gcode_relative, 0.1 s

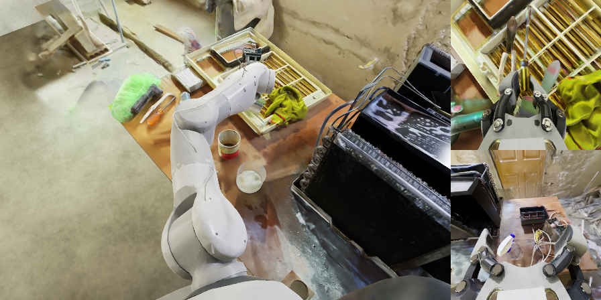R 457 -349 401, 93 26 -27, 26 -96 -1, 126. L 377 848 68, 24 67 -70, 91 -41 -7, 19. Camera -22 79 865, 20 52 -83, 93 -36 0

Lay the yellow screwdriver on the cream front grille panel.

T2 G91 G1 X2.7 Y-1.0 Z-5.4 A-0.2 B-0.1 C0.1 S0.0
